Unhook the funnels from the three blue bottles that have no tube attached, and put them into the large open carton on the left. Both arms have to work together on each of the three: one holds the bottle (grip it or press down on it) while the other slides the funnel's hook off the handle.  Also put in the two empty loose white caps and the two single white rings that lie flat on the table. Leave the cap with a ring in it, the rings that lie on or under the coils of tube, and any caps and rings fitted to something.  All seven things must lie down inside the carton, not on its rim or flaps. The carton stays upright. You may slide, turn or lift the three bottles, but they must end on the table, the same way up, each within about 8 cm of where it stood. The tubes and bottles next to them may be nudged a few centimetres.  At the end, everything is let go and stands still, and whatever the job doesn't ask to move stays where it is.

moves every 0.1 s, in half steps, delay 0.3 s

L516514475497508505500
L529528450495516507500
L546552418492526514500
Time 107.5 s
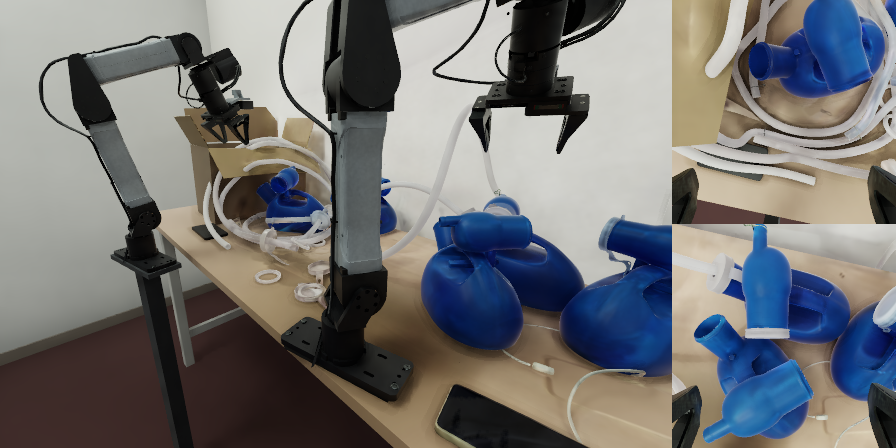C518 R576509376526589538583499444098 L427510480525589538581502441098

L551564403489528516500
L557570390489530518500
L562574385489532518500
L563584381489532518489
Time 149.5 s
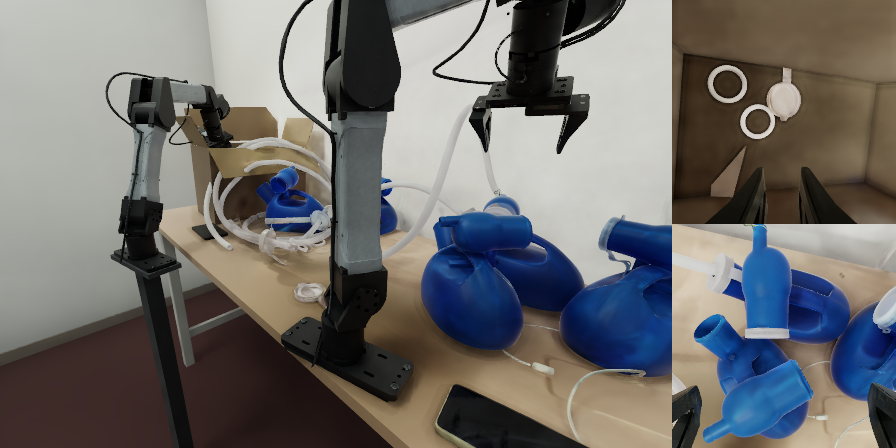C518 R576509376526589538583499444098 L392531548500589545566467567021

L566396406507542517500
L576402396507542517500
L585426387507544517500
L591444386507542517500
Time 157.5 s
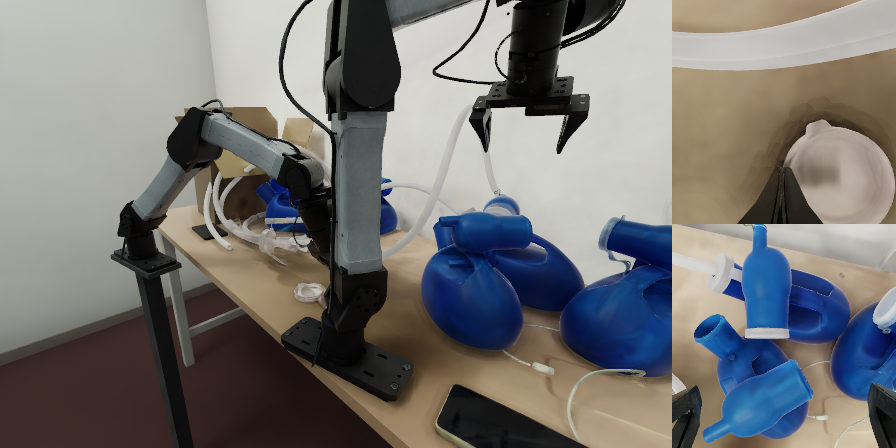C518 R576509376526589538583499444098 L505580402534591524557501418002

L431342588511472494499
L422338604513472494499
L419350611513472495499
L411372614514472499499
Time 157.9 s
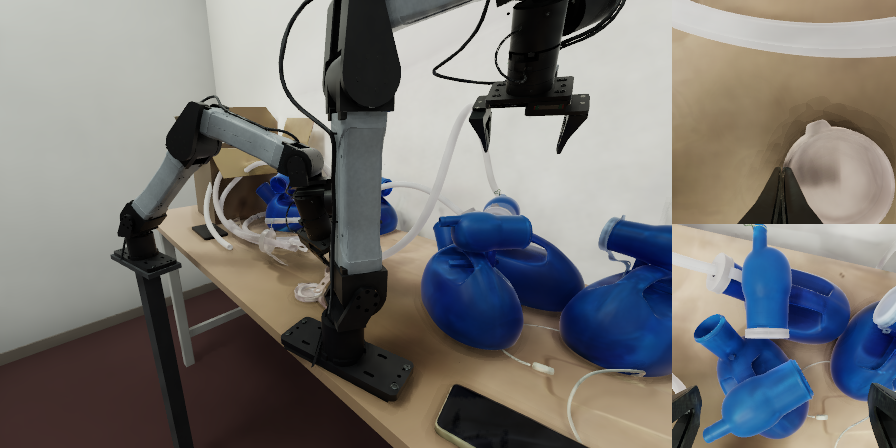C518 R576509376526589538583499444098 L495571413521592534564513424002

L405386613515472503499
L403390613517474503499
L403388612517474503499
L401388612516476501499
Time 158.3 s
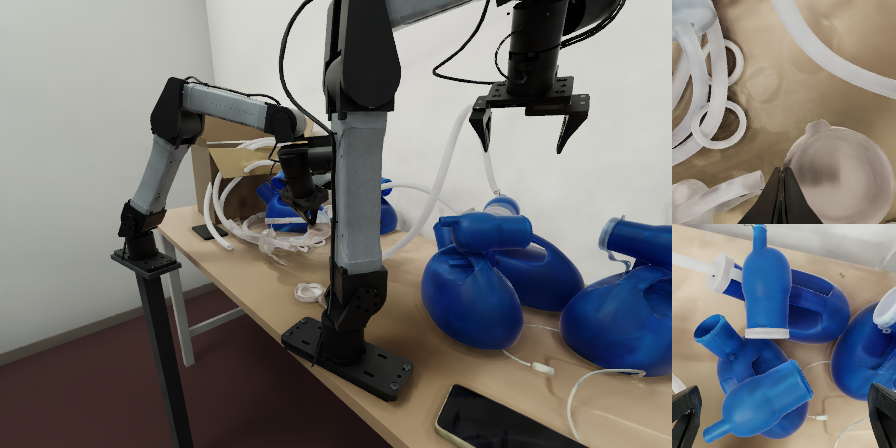C518 R576509376526589538583499444098 L485555430515589542574518435002

L399390612516476501499
L394394611516476501499
L394396609519478503499
L392400609519480505499
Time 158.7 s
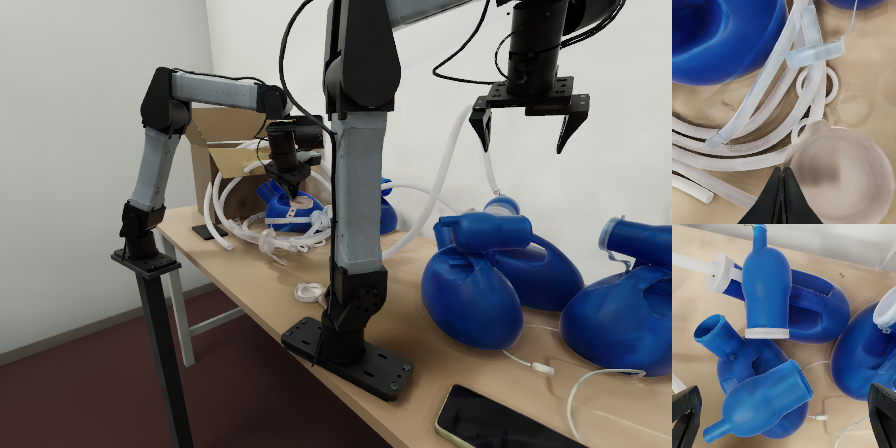C518 R576509376526589538583499444098 L471542449505586550582526449002

L392402607519480505499
L390404608519480505499
L391404605519482505499
L393404605521482504499
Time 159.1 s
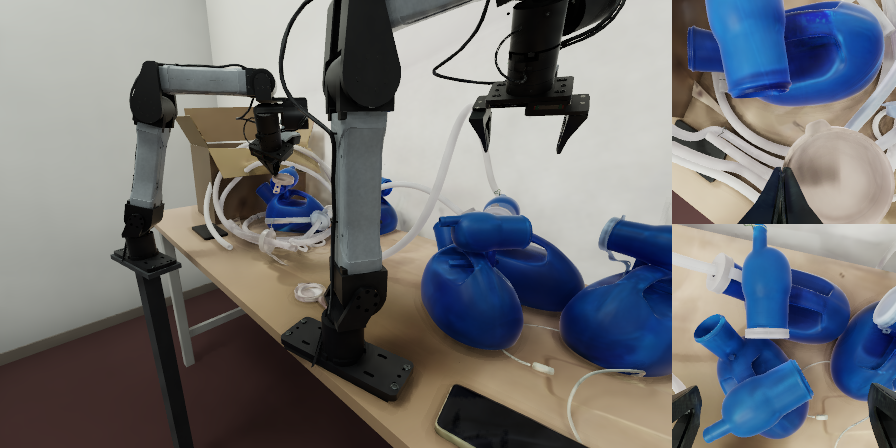C518 R576509376526589538583499444098 L455530469494582557589531465002

L395400603521482502499
L395396603523482502499
L393394601523480502499
L390394598525480504499
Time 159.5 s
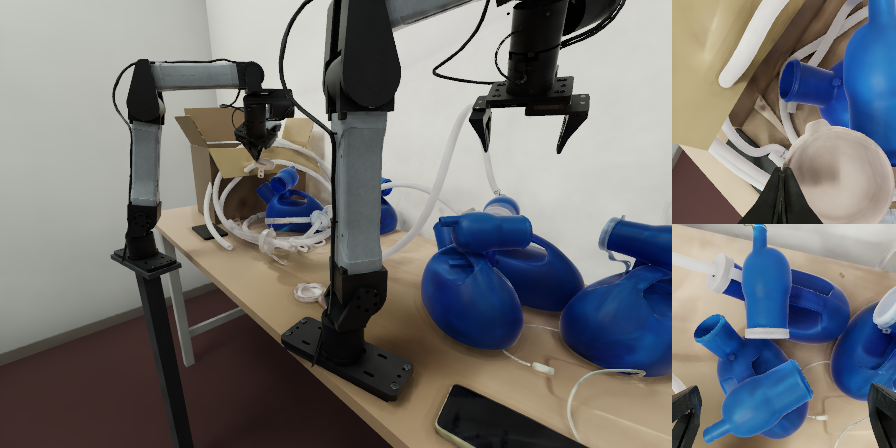C518 R576509376526589538583499444098 L438522488479577561591538482002

L390396596525478504499
L390402596523476506499
L390408600525476505499
L397430604524474508499
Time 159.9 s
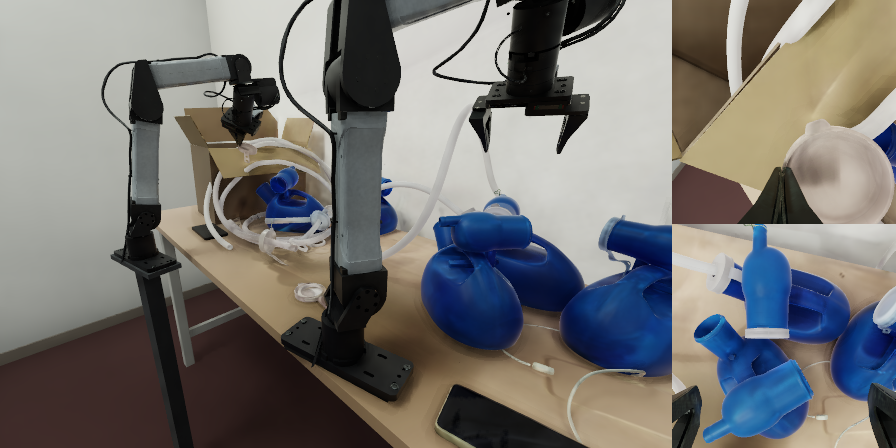C518 R576509376526589538583499444098 L420511506466571562591542501002

L402446606526474509499
L420470604528472507499
L431486602531472504499
L450508593531476500499
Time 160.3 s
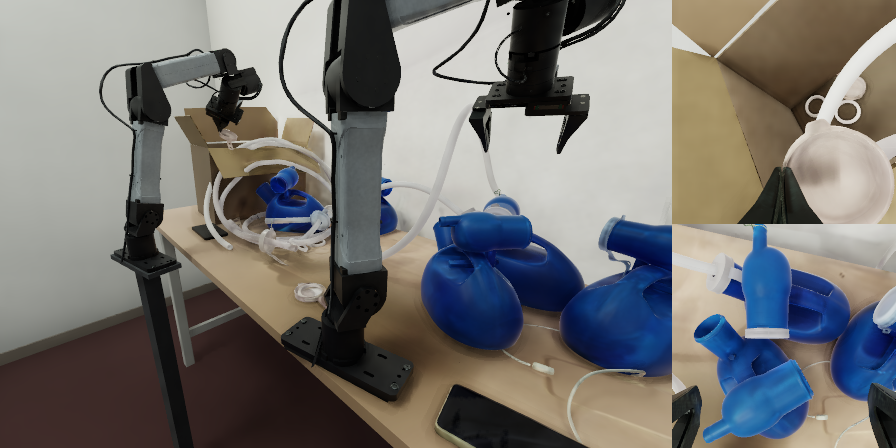C518 R576509376526589538583499444098 L400502522451564560586546521002

L462524582527478501499
L475538572523484502499
L486544568521486502499
L490546555521486502499
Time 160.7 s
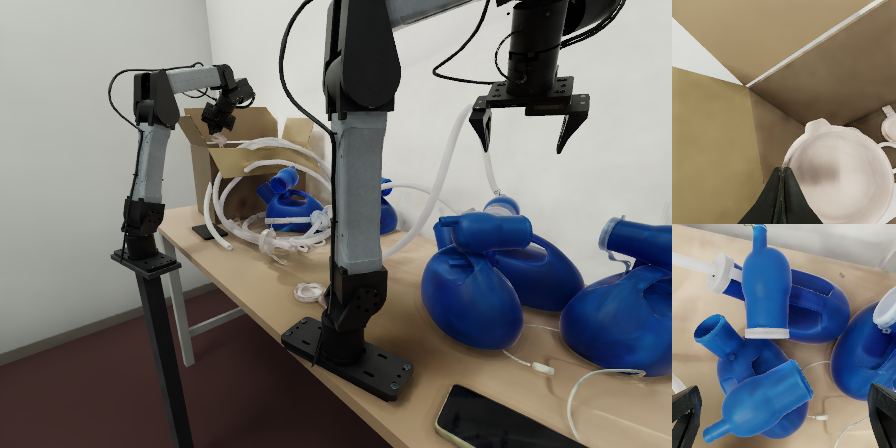C518 R576509376526589538583499444098 L387506536438557554579548538002

L490540547520486500499
L492532514516488499499
L492526487512488498499
L496512476508492499499
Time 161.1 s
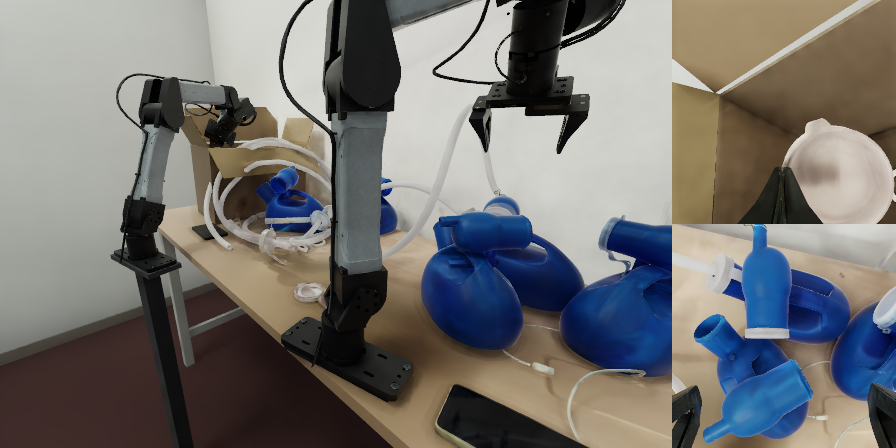C518 R576509376526589538583499444098 L382520545431553549572552545002

L500498478508496497499
L503482485509500496520
L506476491509500496520
L509472496511502496515
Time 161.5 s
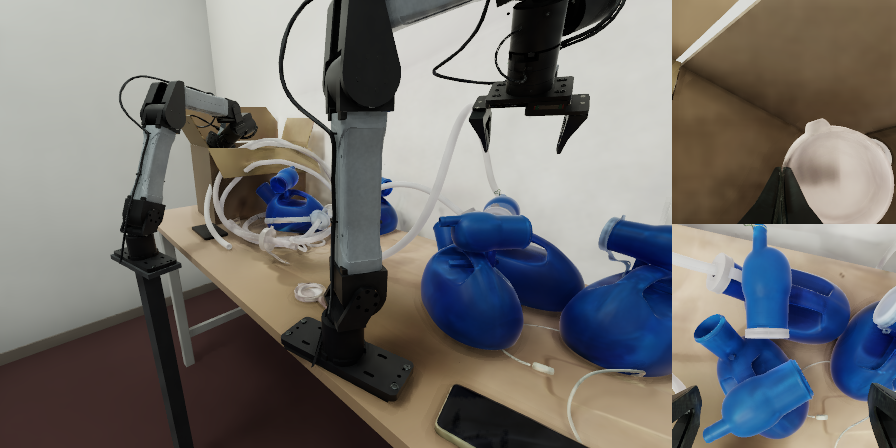C518 R576509376526589538583499444098 L380528543428553544569555548002

L510472498511502496500
L510472498511502496500
L510472500511502496500
L506472501511500496500
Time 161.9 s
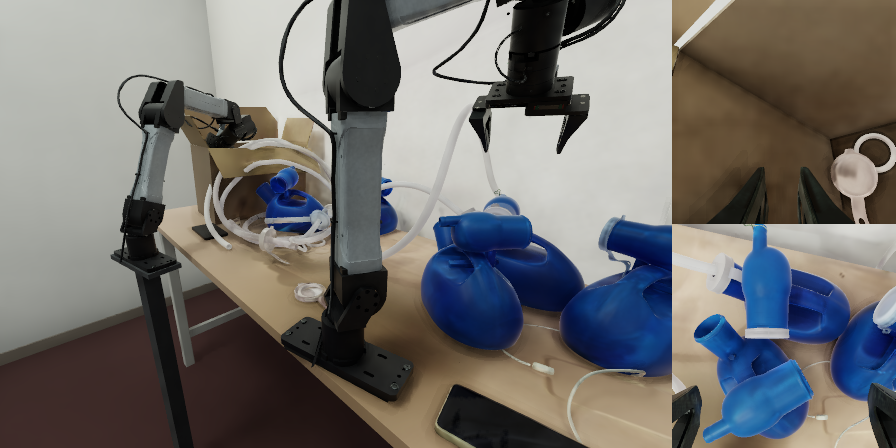C518 R576509376526589538583499444098 L379529542427553543568555548021

L504476501509500496500
L504480501508500497500
L505484503508500497500
L505486503
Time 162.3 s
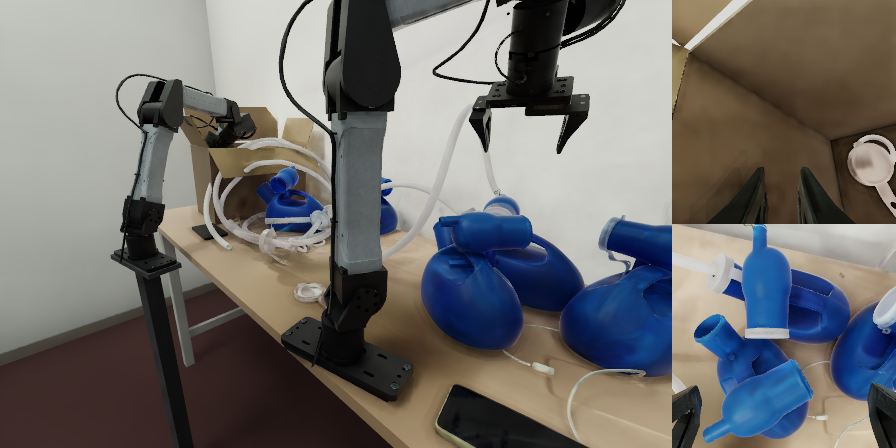C518 R576509376526589538583499444098 L379527542427553544569554549021

L503490504
L500492502
L500494502
L500496500
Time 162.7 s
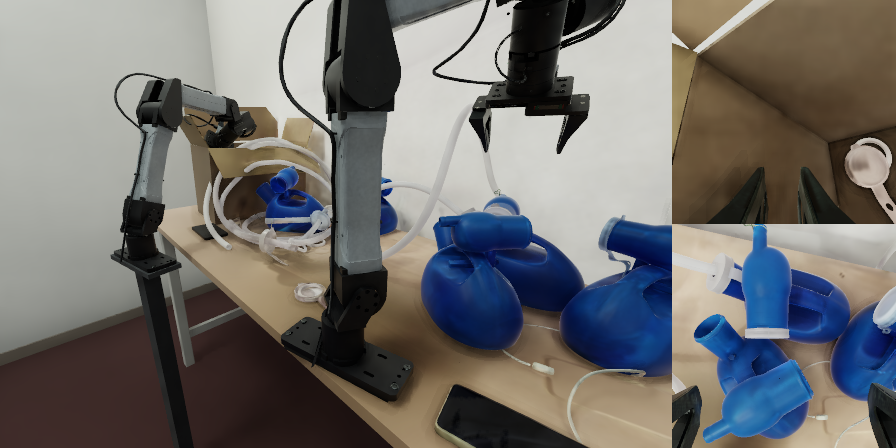C518 R576509376526589538583499444098 L380526542428552545569552550021

hold
hold
hold
hold
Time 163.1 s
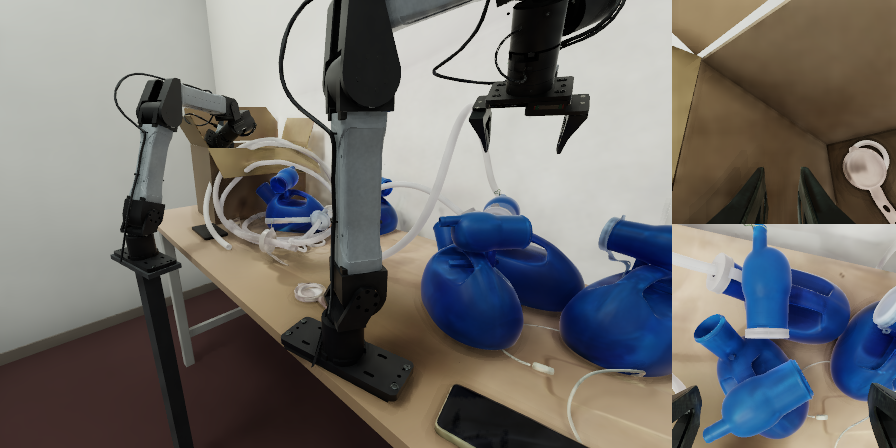C518 R576509376526589538583499444098 L380525542428552546570551551021

R471482499505488495500 L512482498502506498500
R443464498508476490500 L525462493503514493500
R406446509514464485500 L542440486510520486500
R381436518517460481500 L555430480511524482500
R369440538519456482500 L574434470516528477500
R368450555519456484500 L586446462518532476500
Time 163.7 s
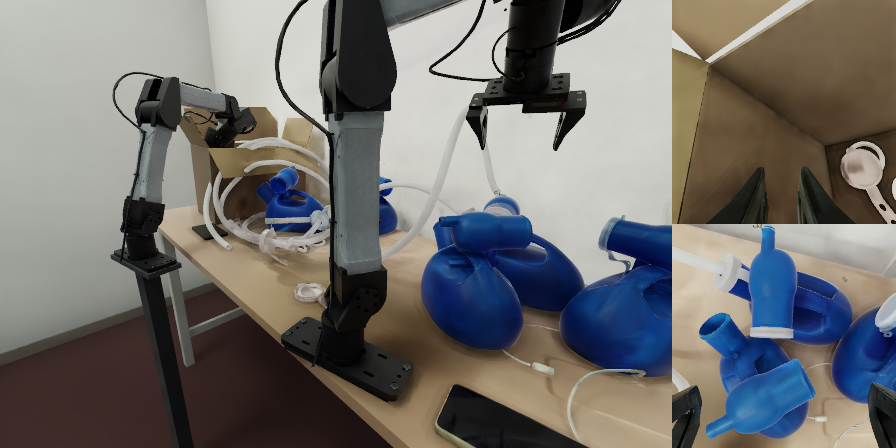C518 R573507376527587541586498449098 L381522541430552549571549550021

R372464577517452491500 L602464447520534474500
R379472583515454495500 L610482435522536474500
R397482594514454497500 L613504426521536472500
R415488601516456499500 L614518422523536471500
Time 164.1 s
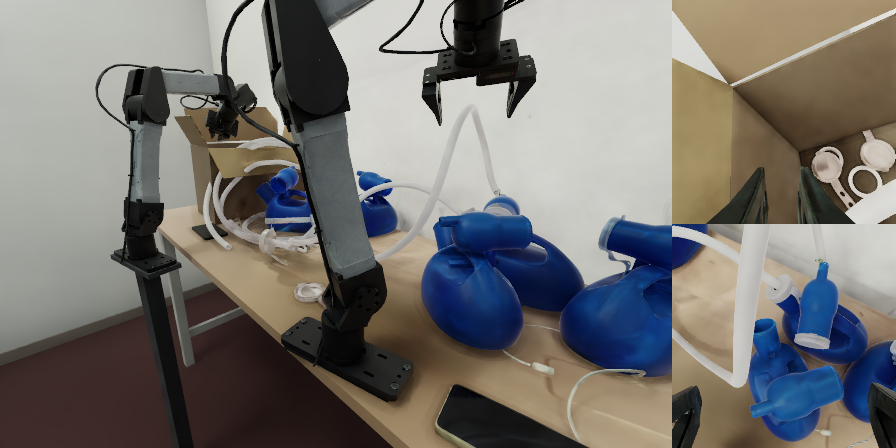C518 R554496382528580554594490467098 L392507535443550565582534546021

R435500620518454497500 L609532419523534469516
R444508638519452494500 L607538419525534469516
R449522654517448495489 L601548418525532471527
R451530664517446495489 L597552417527530471519
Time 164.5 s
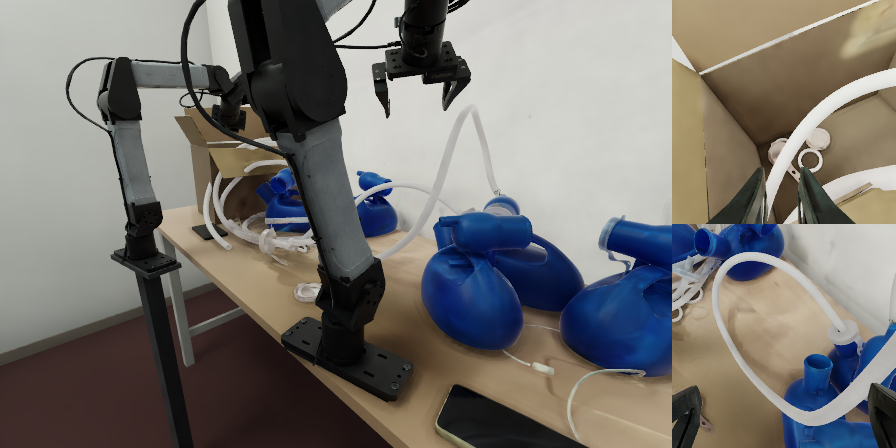C518 R534493397510575565599489497098 L409504521465546581594517530024

R449542662518448497484 L592556416527528471528
R442546659520446498490 L590558416527528469518
R437550654520446498485 L585558419525526469523
R435552652522446498490 L581558422523526469514
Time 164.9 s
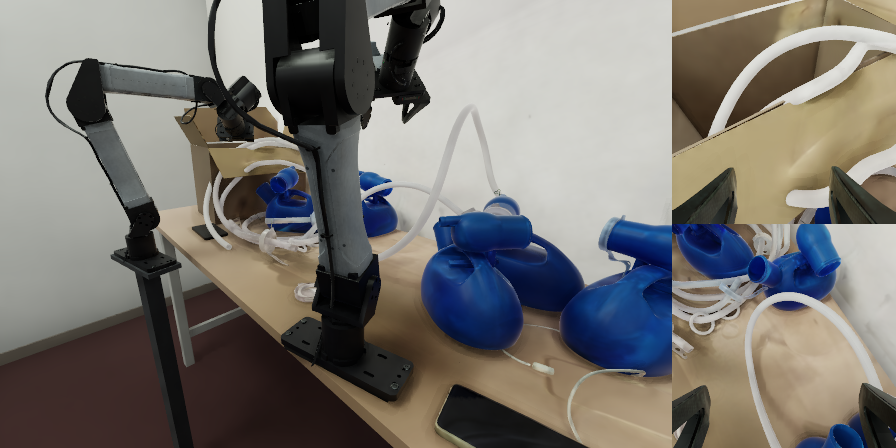C518 R524500419490573568596489526085 L425511504489539591599502511058

R431558647522446498486 L573558434520522474508
R428564641522446498491 L564558439516520477500
R426566638522446500490 L554554453511518482500
R421564637524446500494 L550558460510518488500
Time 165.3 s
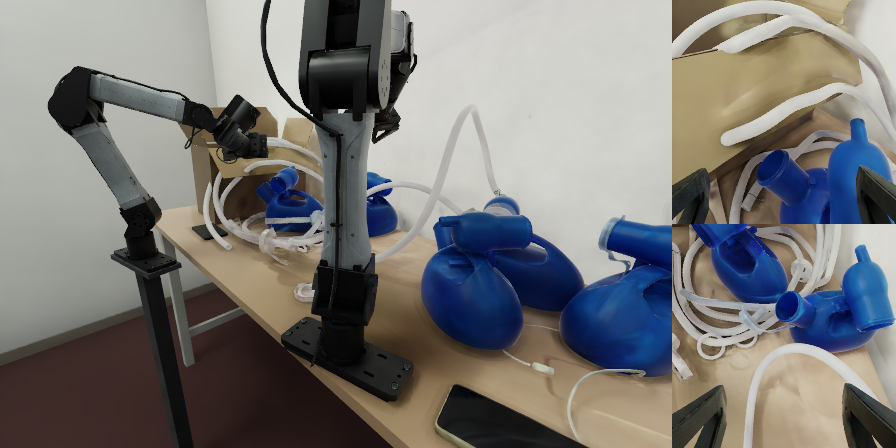C518 R513513444469570564584489553065 L440522487513527595599489490085

R419556633529448501500 L545558469507516493500
R416554627529448503500 L542560474508516497500
R419552615529452503500 L539552483506514499500
R422554604527456503500 L534550488504512499500
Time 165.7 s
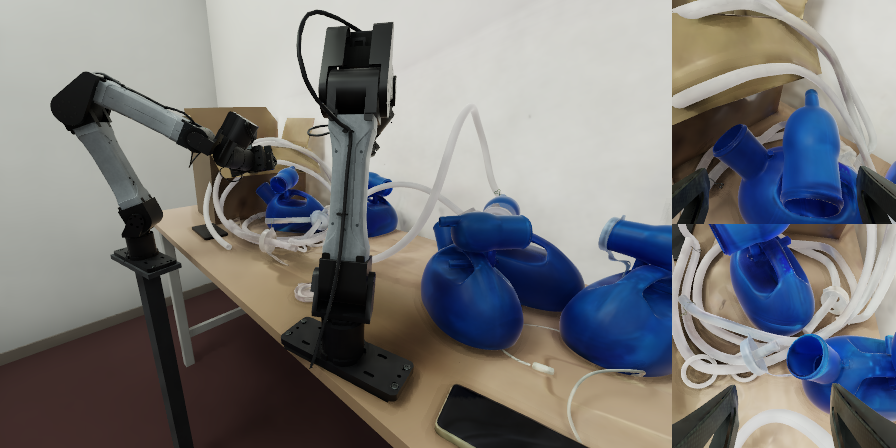C518 R503527462454568557571489570055 L446528480523521595596480481085

R428550584523462504500 L527546491502512502500
R432544574521466504500 L523544492503512506500
R443532557519472505500 L517544493501510508500
R450526548515478503500 L515544495500510512500
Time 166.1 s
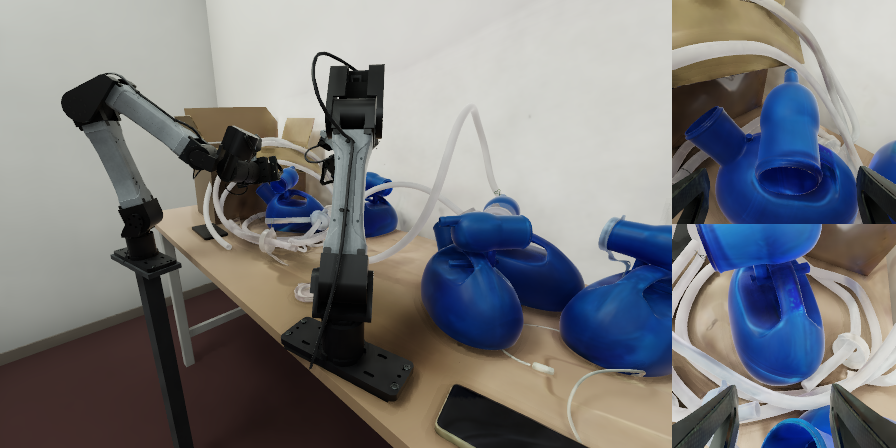C518 R492540479442563551554483582054 L451533478529517594594477475085

R461518534511484504500 L511542496500510512500
R470512526509488502500 L507544495499508514500
R478508514507490503500 L507542495499508514500
R483504509505492503500 L507538495499508514500
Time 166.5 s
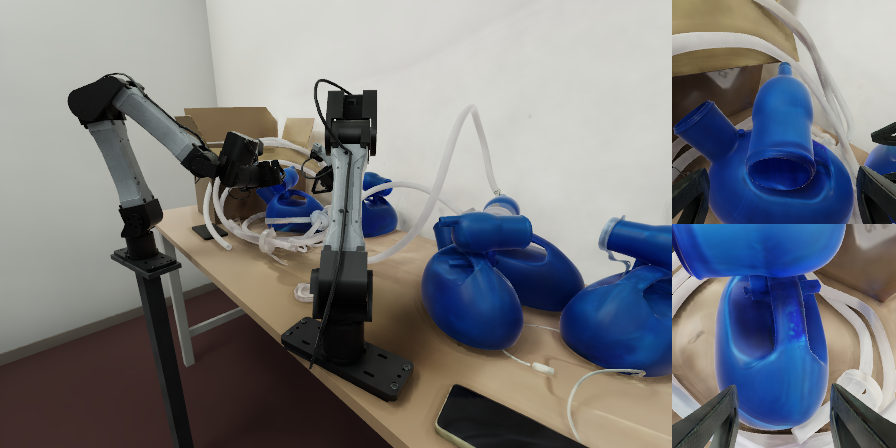C518 R485547488435560548545479587054 L453535477530516594594476474085

R485502507505494503500 L505536495498508513500
R487502506503494504500 L505536495498508513500
R487502505503494504500 L505536495499508514500
R487504505502494502500 L505536495499508514500
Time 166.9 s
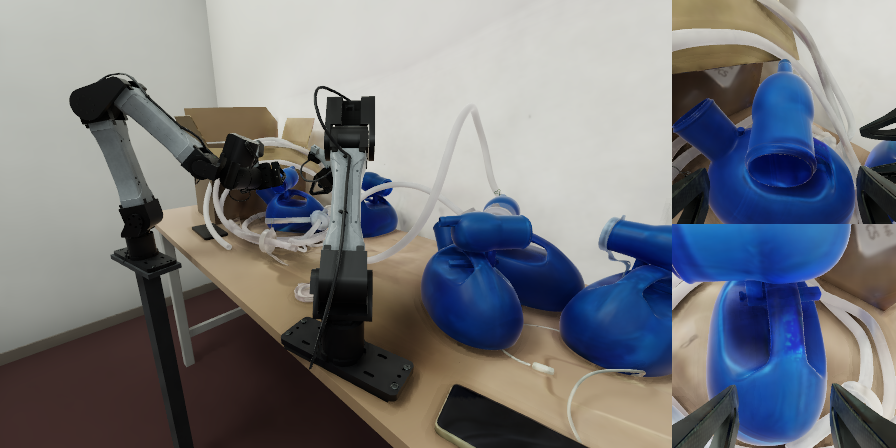C518 R484548490434559547543477588054 L453536477530516594594477474085

R488506502 L505530495498508513500
R490504502 L506518497499506506500
R496500501 L506506499
L504502499
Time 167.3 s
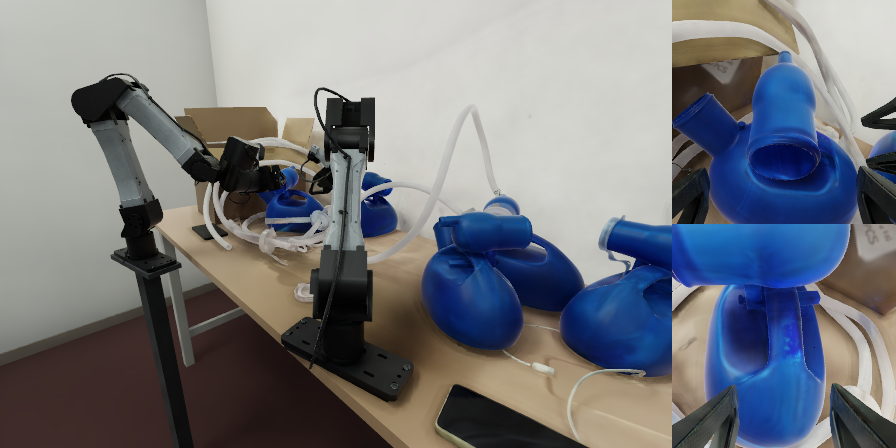C518 R483548491433558547542476588054 L453539477531517594594480473085

hold
hold
R502502498
R502504498
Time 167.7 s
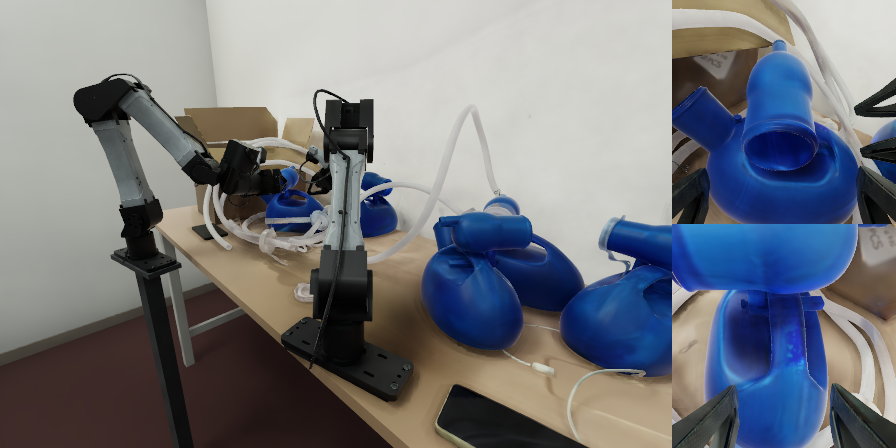C518 R481548491432557546540476588054 L454541477533518593594482470085

R502502498
R502504498
R502502498
R502502498
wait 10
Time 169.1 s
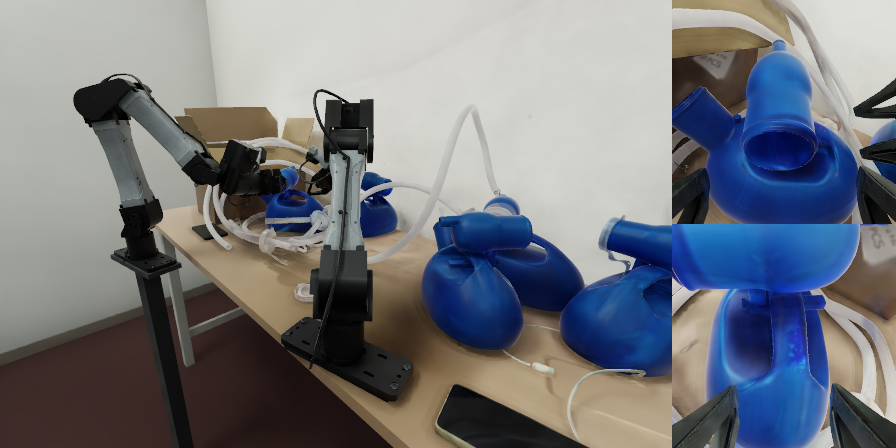C518 R481548491432557546540476589054 L454541477533518593594482470085

R483514519500502500500
R464530537500504500500
R453536545
R448540546
R456528539
R470512536
R481502532506502501500
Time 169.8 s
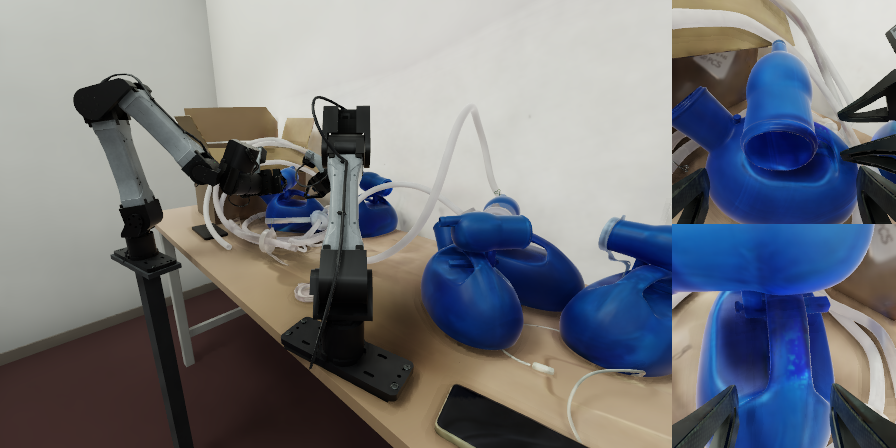C518 R477553494432558545540478589054 L454541477533518593594482470085

R487500527506502501500
R488502521
R488504514
R488502514504500499460
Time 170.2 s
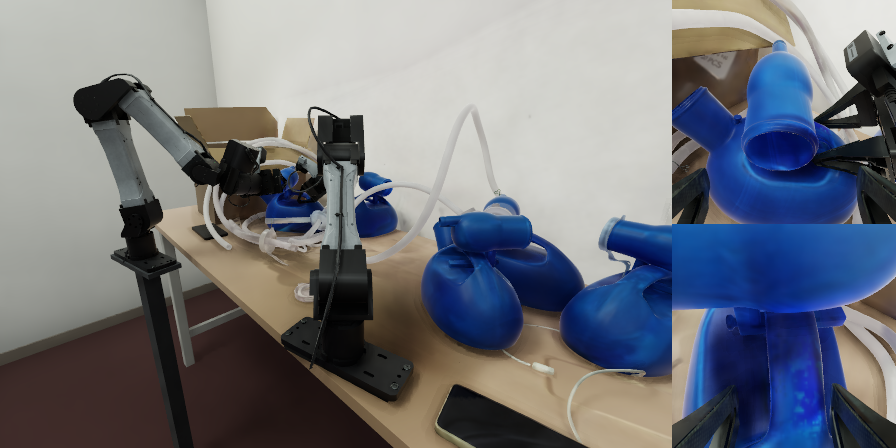C518 R472556497432558545540478589054 L453541477533518593594482470085

R490502514504500499460
R492502514506500499463
R498514513503500495468
R500514512504500497468
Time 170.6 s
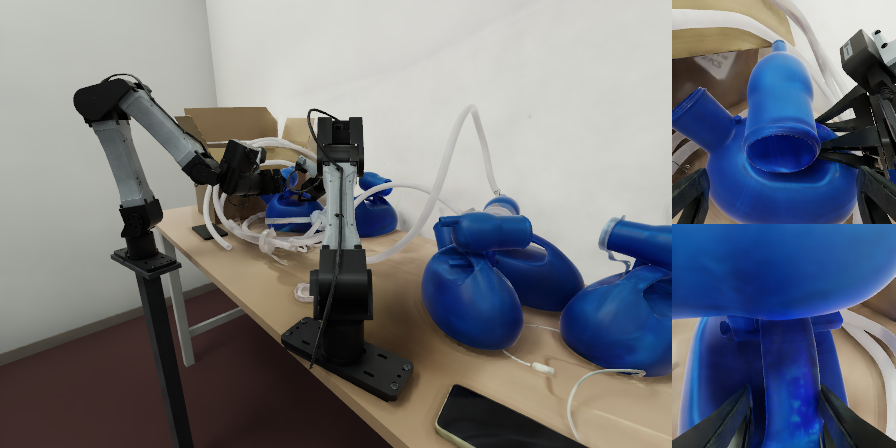C518 R471555497432557545541479589035 L453541477533518593594482470085

R500514510504502497468
R499514506
R499514504
R498514502
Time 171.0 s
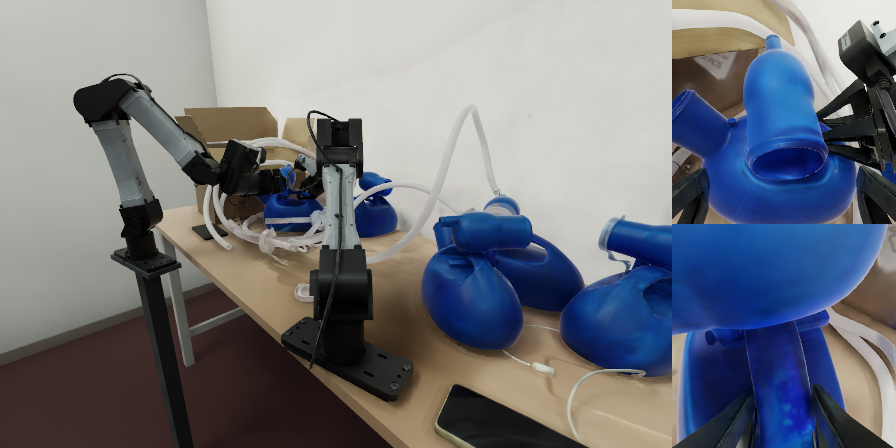C518 R471555498431557546541478589032 L453541477533518593594482470085

R500514500
R500514498
R500514498
R500514498
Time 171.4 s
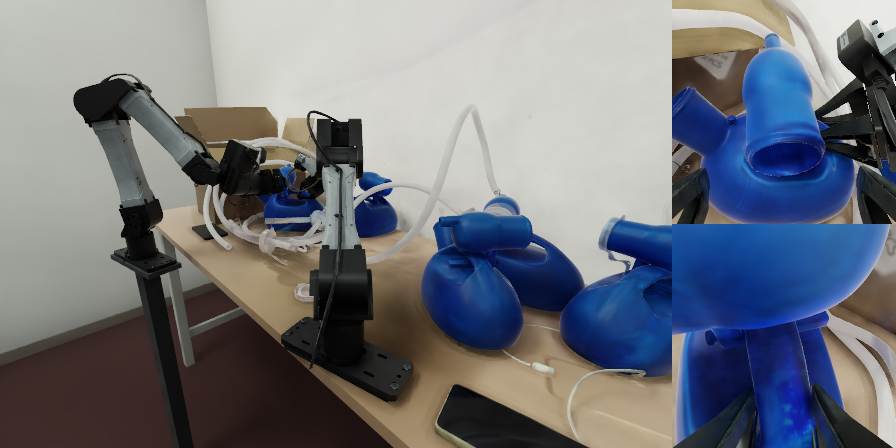C518 R471554499432556547541476588032 L453541477533518593594482470085

R499514496
R499514496
R499512496
R499512494
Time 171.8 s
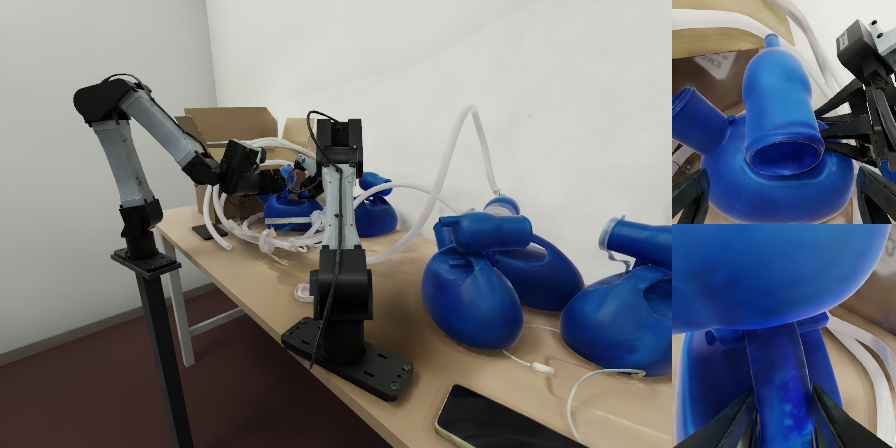C518 R471555499432556547541476588032 L453541477533518593594482470085

R501512494
R499512494 L504498524504484499494
R499512494 L507498548508470499494
R499512494 L523494557508474497500
R501512494 L533480557506484489500
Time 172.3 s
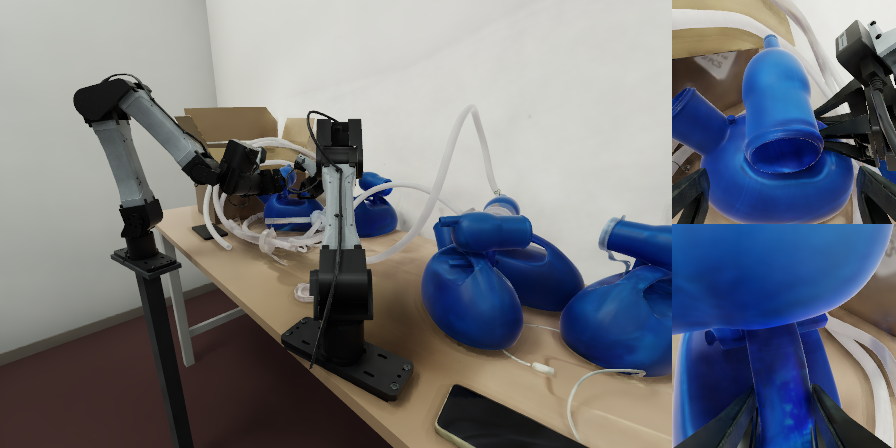C518 R471555500432555548541475588031 L453541477532518593594482471084

R501512494 L529472548503496485500
R501512494 L528476540502500487500
R501512494 L524480530501504492500
R501512494 L523484524501504494500
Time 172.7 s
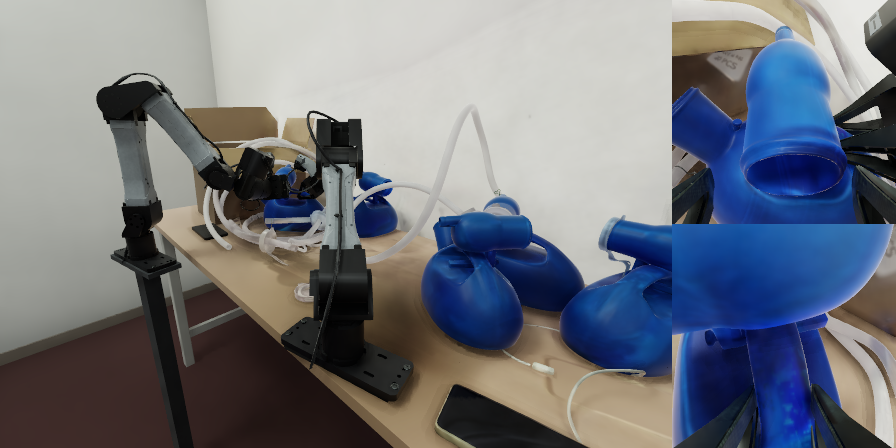C518 R471555500432555548541475588031 L455545484521517596597487481080

R499512494 L519484517501504494500
R499512494 L517484513501502494500
R501512494 L516482509501502494460
R501512494 L518482507501502492460
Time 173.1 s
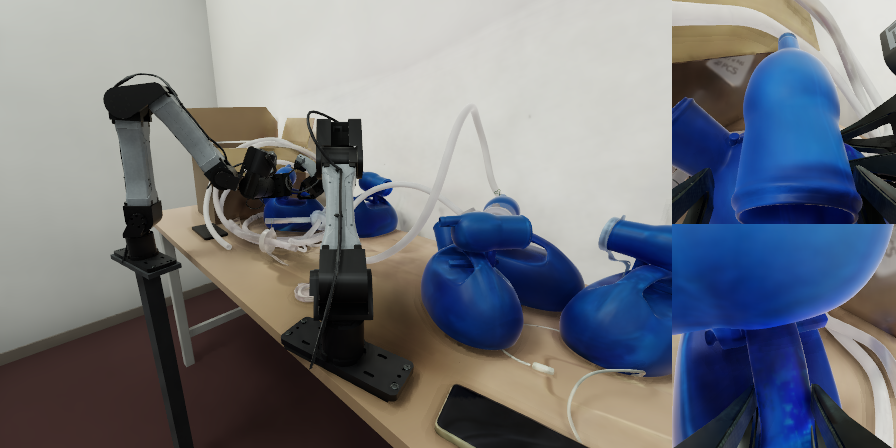C518 R471555500432555548541475588031 L456545489519516597597486483080

R501512494 L512482508501500494460
R505514493494500499490 L508484509501500494460
R505514493494500499490 L508484509501500494460
R505514493494500499490 L508484509501500494460
